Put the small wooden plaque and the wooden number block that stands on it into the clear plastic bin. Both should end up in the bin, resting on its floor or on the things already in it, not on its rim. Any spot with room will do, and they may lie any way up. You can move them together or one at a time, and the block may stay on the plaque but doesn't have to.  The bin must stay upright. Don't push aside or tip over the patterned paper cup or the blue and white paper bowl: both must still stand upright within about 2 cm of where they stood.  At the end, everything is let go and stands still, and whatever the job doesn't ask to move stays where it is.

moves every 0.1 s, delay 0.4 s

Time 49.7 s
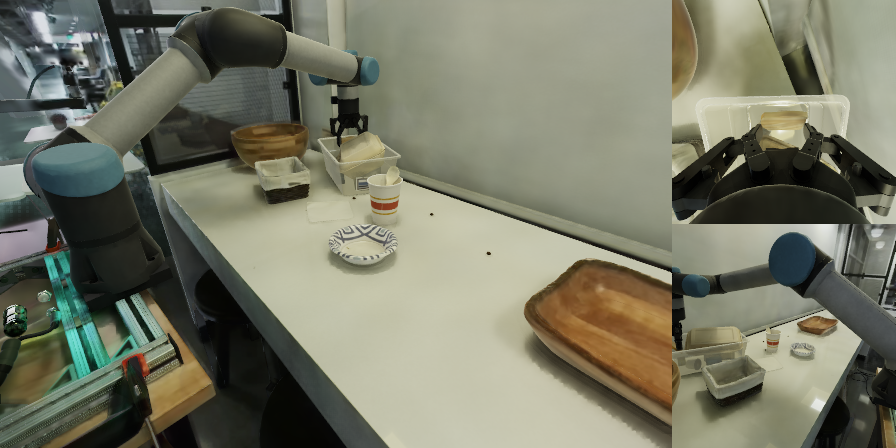C528 R512583565500600501597500525065

R500511498
R500511498
R500510498
R500508498499500500515
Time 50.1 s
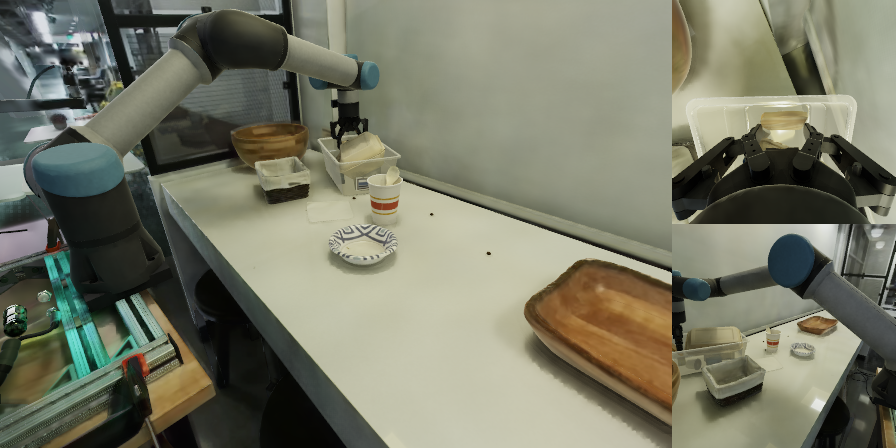C528 R512586565500600501597500525065

R500506498499500500515
R500505498499500500515
R499504498499500500515
R499503499500500501515
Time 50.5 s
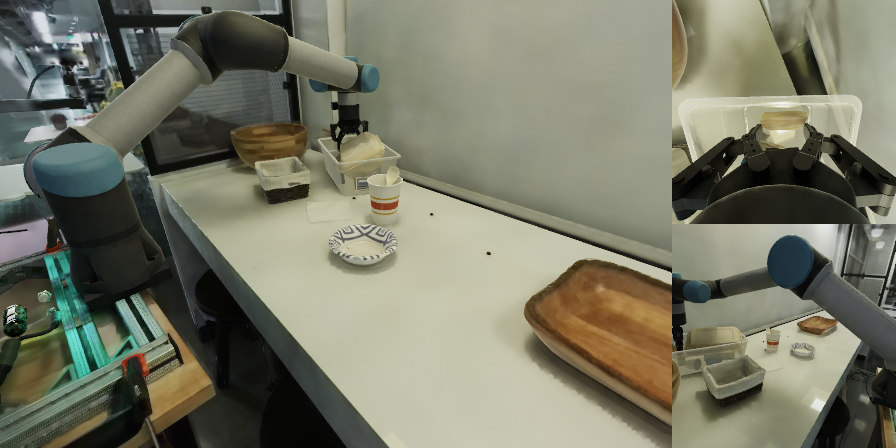C528 R512588564500600501597500525065

R499503499
R499502499
hold
hold
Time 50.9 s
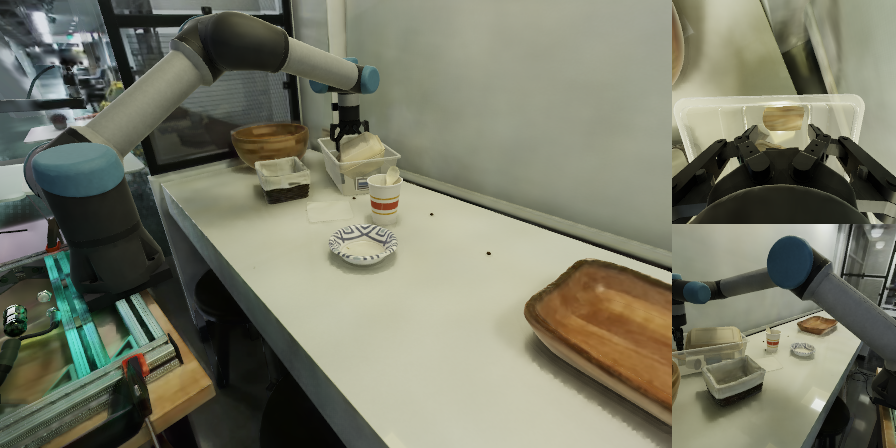C528 R512589564500600500597500525080

hold
hold
hold
R500493501
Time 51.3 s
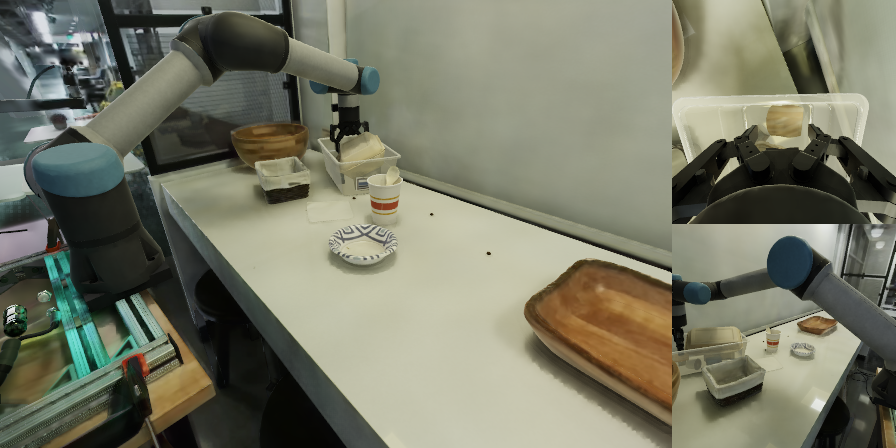C528 R512589564500600500597500525080

R500487501
R500487501
R501487501
R501488501
R501490501
R501491501
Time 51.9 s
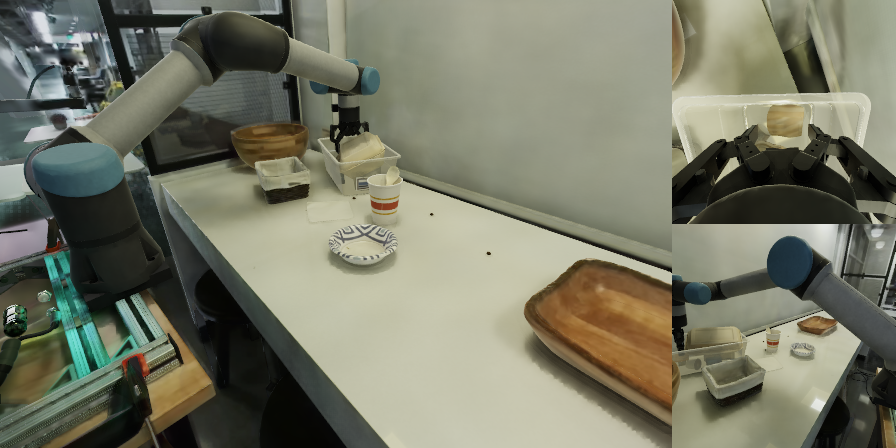C528 R512589564499600500597501525080

R501494501
R501497501
hold
hold
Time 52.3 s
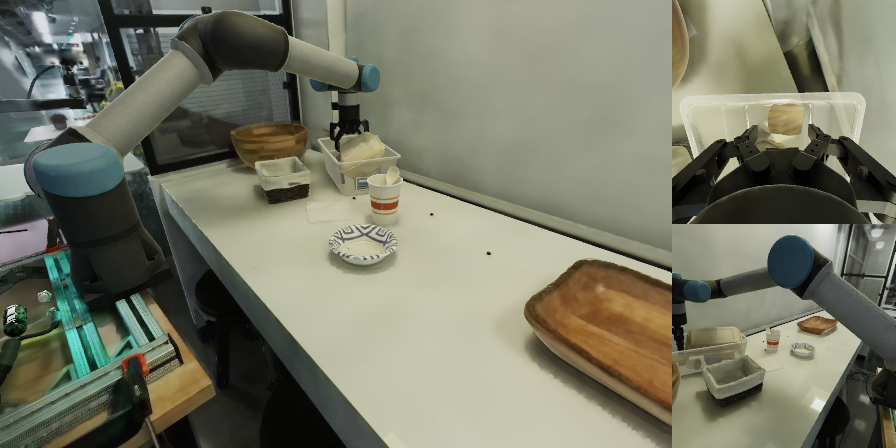C528 R512587564499600500597501525080

hold
hold
hold
hold
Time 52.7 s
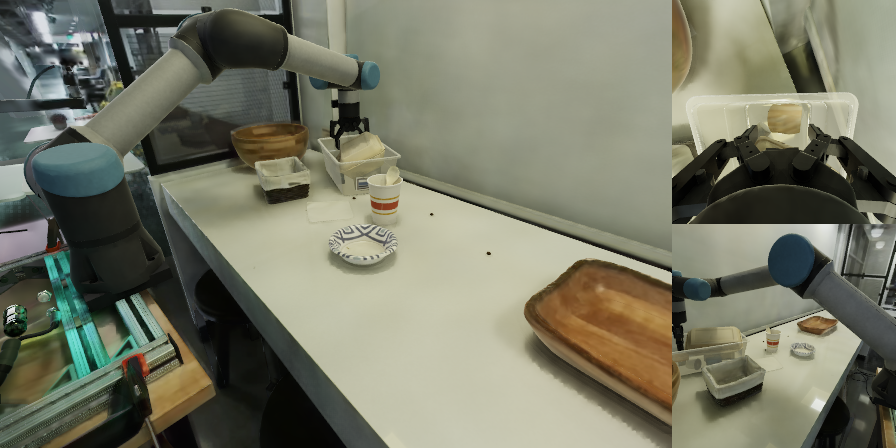C528 R512586564500600500597500525080

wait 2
R499502500
R499502500
R500486501
R500450502
R498415502
R497403501
R496419501
R496443500
R497465500
R498480500
